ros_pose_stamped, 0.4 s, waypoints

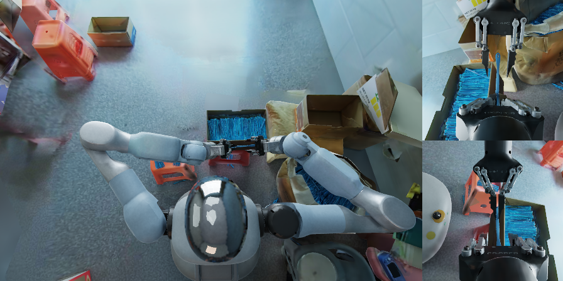R 333 -163 652, 24 52 -82, 95 6 31, 42. L 334 -114 637, 28 -65 -71, -95 -6 -31, 6. Camera 46 3 1677, 30 1 -95, -2 -100 -1
right_pose: {position: {x: 0.3328, y: -0.1627, z: 0.6518}, orientation: {x: -0.624, y: -0.723, z: -0.285, w: 0.083}}
right_gripper: {position: 0.0417}
left_pose: {position: {x: 0.3338, y: -0.1145, z: 0.6373}, orientation: {x: 0.636, y: -0.672, z: 0.356, w: 0.131}}
left_gripper: {position: 0.0058}

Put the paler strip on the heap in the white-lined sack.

right_pose: {position: {x: 0.3328, y: -0.1627, z: 0.6508}, orientation: {x: -0.625, y: -0.723, z: -0.283, w: 0.081}}
right_gripper: {position: 0.0000}
left_pose: {position: {x: 0.3337, y: -0.1145, z: 0.6375}, orientation: {x: 0.636, y: -0.672, z: 0.356, w: 0.131}}
left_gripper: {position: 0.0000}
